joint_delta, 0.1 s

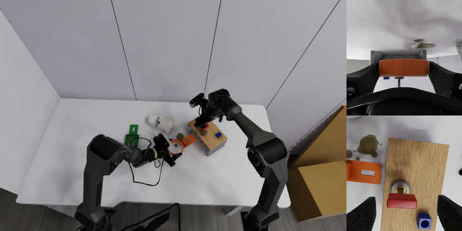R joints 23 108 -94 -3 66 -17, 398 -138 177, 19 6 -98, 64 -76 7, 67. L joints -33 118 -41 31 -45 -8, 322 2 59, 45 -72 -52, 85 53 1, 82. Camera -116 30 977, 56 -2 -83, -2 -100 1

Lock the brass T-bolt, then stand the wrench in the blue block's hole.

R497498501507514496501 L468526452470537494459
